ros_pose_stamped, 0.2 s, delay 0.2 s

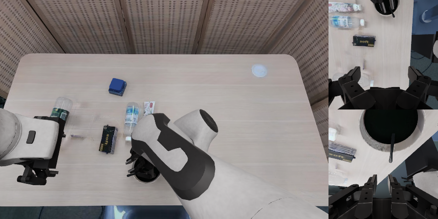R 326 92 144, -28 65 -71, -91 -40 -1, 22. L 332 256 320, 1 -1 -100, -100 -3 -1, 85. Camera 266 -16 808, 37 1 -93, 4 -100 0
right_pose: {position: {x: 0.3260, y: 0.0924, z: 0.1441}, orientation: {x: -0.775, y: 0.502, z: 0.318, w: 0.214}}
right_gripper: {position: 0.0220}
left_pose: {position: {x: 0.3317, y: 0.2561, z: 0.3201}, orientation: {x: 0.717, y: -0.697, z: 0.009, w: 0.001}}
left_gripper: {position: 0.0850}

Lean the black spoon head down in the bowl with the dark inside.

right_pose: {position: {x: 0.3178, y: 0.0714, z: 0.1770}, orientation: {x: -0.779, y: 0.509, z: 0.307, w: 0.200}}
